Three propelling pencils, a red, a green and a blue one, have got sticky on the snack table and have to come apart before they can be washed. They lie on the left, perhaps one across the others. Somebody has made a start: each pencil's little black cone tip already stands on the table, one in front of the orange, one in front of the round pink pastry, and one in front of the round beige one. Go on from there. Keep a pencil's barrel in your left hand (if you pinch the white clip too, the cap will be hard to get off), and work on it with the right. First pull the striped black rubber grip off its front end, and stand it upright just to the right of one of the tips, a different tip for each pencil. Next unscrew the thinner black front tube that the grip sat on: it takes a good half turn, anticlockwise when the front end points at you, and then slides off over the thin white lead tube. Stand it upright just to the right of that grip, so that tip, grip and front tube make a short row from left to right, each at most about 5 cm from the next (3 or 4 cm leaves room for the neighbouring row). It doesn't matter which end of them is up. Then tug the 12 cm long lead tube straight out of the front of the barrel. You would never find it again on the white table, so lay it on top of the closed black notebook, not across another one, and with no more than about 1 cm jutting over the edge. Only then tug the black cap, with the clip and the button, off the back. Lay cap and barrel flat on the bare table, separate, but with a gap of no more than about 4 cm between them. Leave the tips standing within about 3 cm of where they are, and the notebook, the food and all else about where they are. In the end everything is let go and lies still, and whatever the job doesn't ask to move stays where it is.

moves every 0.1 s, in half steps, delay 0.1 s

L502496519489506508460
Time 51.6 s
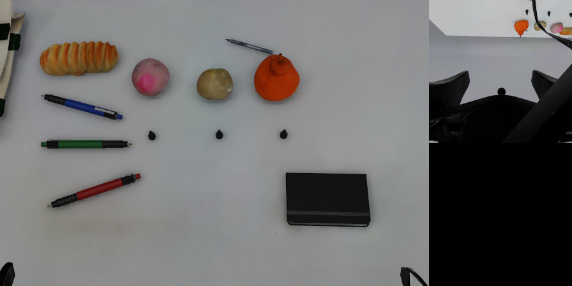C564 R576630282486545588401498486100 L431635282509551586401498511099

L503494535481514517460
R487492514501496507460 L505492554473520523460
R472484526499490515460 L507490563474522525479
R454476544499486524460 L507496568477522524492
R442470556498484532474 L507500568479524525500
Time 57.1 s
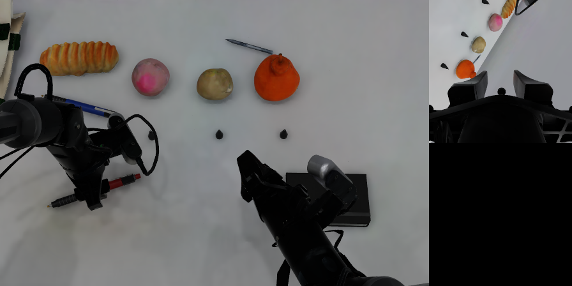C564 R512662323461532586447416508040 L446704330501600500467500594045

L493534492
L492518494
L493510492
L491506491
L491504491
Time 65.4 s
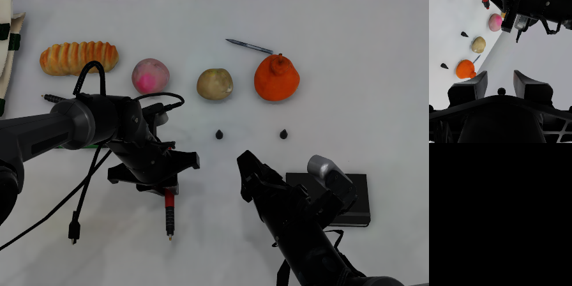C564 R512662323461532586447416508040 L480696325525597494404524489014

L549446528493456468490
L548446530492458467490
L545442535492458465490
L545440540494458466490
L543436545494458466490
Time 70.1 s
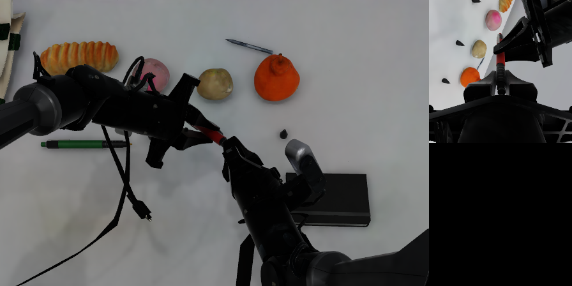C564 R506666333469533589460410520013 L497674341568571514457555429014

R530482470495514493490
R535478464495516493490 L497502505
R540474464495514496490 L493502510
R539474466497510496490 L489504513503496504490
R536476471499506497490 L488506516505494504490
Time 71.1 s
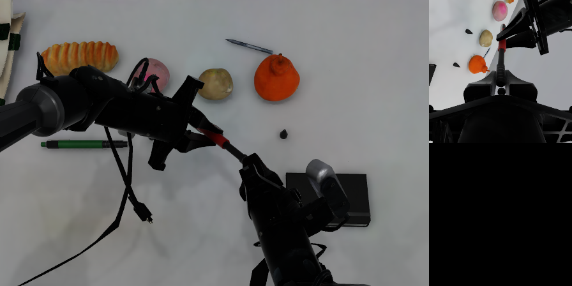C564 R513661323477537590458413525013 L497674341568572515457556429014

R520488485 L517498479493506497490
R519488485 L525498467492510494490
R517490488 L523498471494510495490
R512492493 L515498478495508497490
R511496496 L508500488
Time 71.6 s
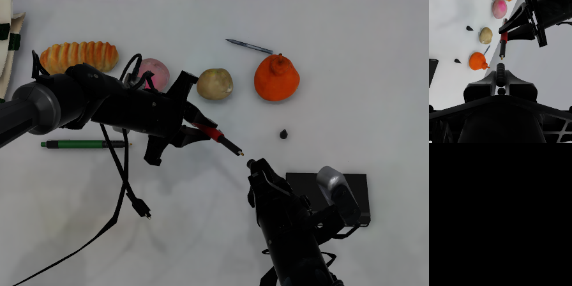C564 R515659320478537590458413525013 L497674342567572516457556429014

R508496497 L504500495
R508496497
R508496497
R507496499
R504498500
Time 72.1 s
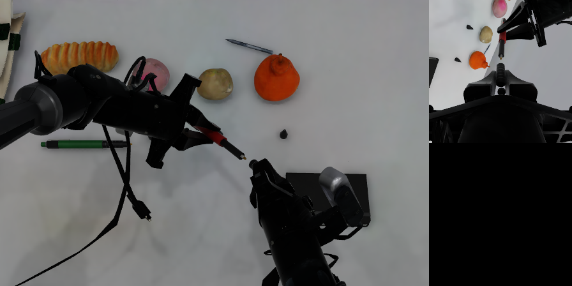C564 R516659320478537590458413525013 L497674341568572514456555429014

hold
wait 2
R476504504496494503490 L480502515500494500490
R450508507494488504490 L462502528500488500490
R422510513490482506490 L441502540500482500490
R405514516488476506490 L428502547500478500490
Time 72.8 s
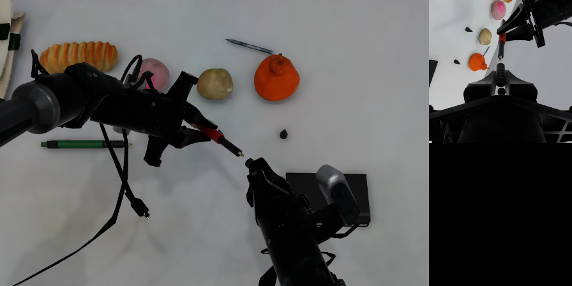C564 R513658320476538589459413526013 L495674342568572516458555428014

R401518516487474505490 L423502549500476500490
R428516512490480502490 L443502535500482500490
R427516513490480502490 L442502532500482500490
R421516517490478502490 L435502533500480500490
R408514520488474501490 L424502537500478500490
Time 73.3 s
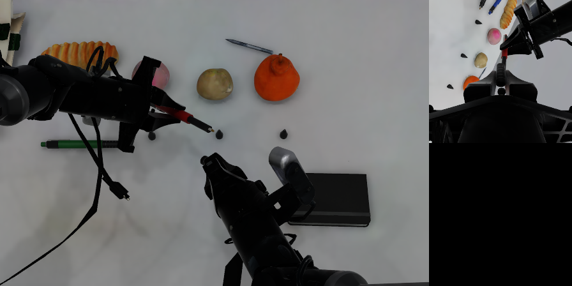C564 R497661323463542583458413526013 L483675350565572524468555423014

R427512513491478500490 L437502529500482500490
R428514516492476498490 L433502528500482500490
R422516520491472496490 L426502529500480500490
R410518525491468496490 L418502531500478500490
R434516517493476497490 L436502522500482500490
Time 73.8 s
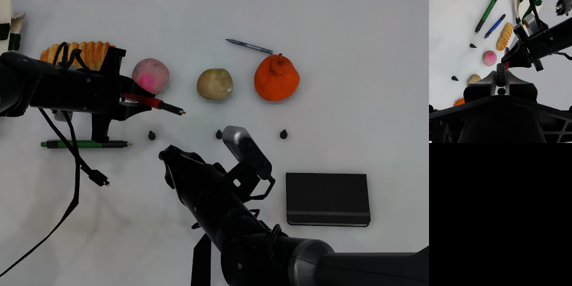C564 R482663327450547573454414524013 L470675357561572532478555419014

R439518515494476495490 L435502520500482500490
R438520517493474492490 L428502521500480500490
R430520521491470491490 L415502523500478500490
R434522521493468488490 L405502523500474500490
R440526522494470486490 L404502520500474500490
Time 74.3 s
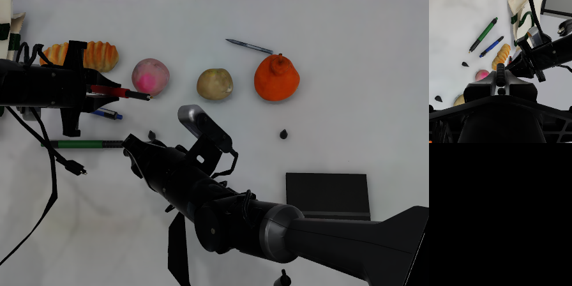C564 R469666331440552561447417518013 L455675361557572540489554417014

R447528521494470484490 L405502516500476500490
R456532521494470479490 L405502512500476500490
R464534523495472478490 L403502508500474500490
R472534522497474479490 L406502506500476500490
R478540527498472472490 L414502503500478500490
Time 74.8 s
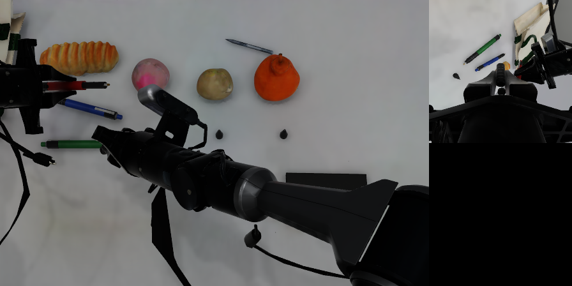C564 R459671335435561546435424509013 L436676364549572548503554416014

R483546530499468466490 L420502501500480500490
R498554537502470459490 L447502499500486500490
R509558540501472456490 L471500499500492500490
R524558543502476454490 L488500501
R532556544503480453490 L494500499
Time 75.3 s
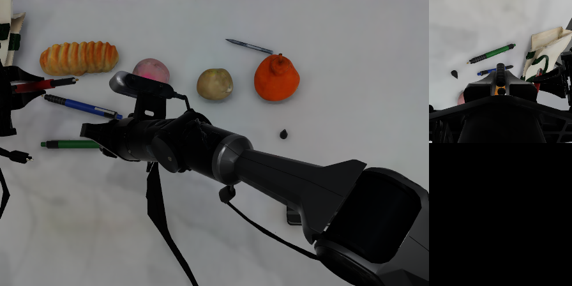C564 R456680341442574534419441492013 L425676364544573553512554417014

R544552546506484452490 L494500499
R550550549507486450490 L494500499
R560548551507492450490 L496500500
R570544554507496448490
R577546553507500450490
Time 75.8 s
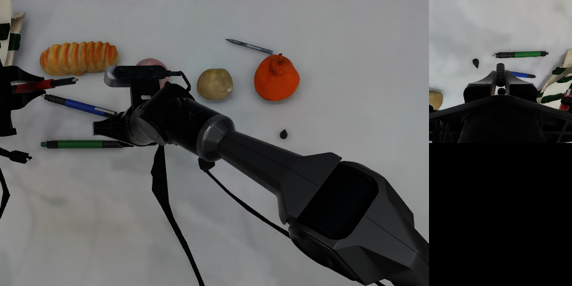C564 R463690350465588531407470479013 L425676364544573553512554417014

R578550554507504453490
R564540542505506462490
R549552528502506472490
R535566519499506479490
R523550511497504488490
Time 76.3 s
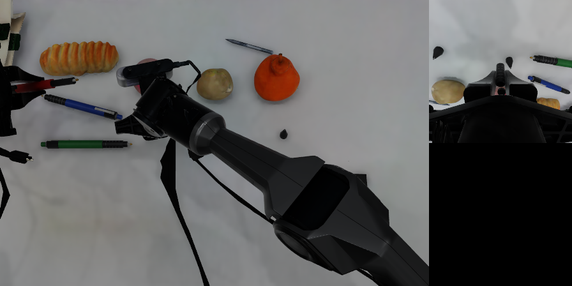C564 R473699357487593535403496477013 L425676364544573553512554417014

R519530507497504492490
R514508507500504496490
R511494510
R511494510
R509496509
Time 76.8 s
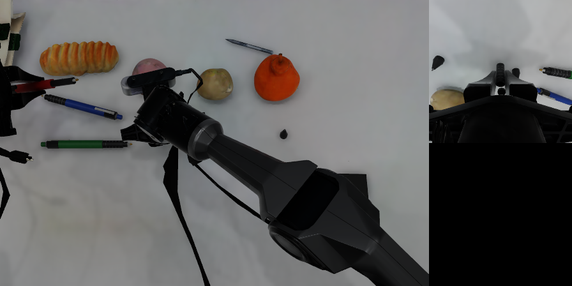C564 R475705357491594534403499477013 L425676364544573553512554417014

R507500508
R506506505
R504512502
R504518500
R503518499
